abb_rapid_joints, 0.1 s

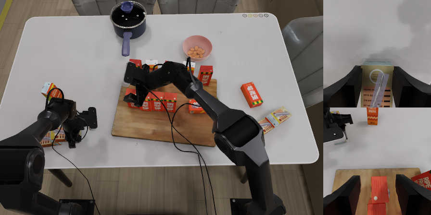R joints 34 127 -109 41 49 -68, 402 114 142, 13 69 -71, 99 -15 4, 54. L joints 0 100 -51 11 47 74, 281 324 31, -1 15 -99, -99 -15 -1, 43. Camera -9 -1 863, 43 0 -90, -1 -100 0
T_ROB_R: MoveAbsJ [34.5,127.0,-109.1,40.7,48.6,-68.2], vmax, fine, tool0;
T_ROB_R: g_MoveTo 53.7;
T_ROB_L: MoveAbsJ [0.4,99.7,-51.1,10.9,46.9,73.7], vmax, fine, tool0;
T_ROB_L: g_MoveTo 43.1;

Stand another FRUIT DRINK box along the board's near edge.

T_ROB_R: MoveAbsJ [39.8,116.4,-95.4,25.0,39.7,-70.3], vmax, fine, tool0;
T_ROB_R: g_MoveTo 53.8;
T_ROB_L: MoveAbsJ [0.4,94.1,-49.8,9.5,47.3,72.3], vmax, fine, tool0;
T_ROB_L: g_MoveTo 31.8;
